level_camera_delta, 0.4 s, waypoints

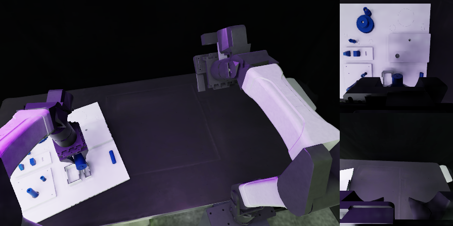R 130 497 517, -19 67 71, 97 1 25, 73. L -288 645 335, -12 97 22, 89 0 46, 29. Camera 719, 0 78 63, 100 0 0

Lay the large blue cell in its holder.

R500500500500500500501 L477498478498501499490
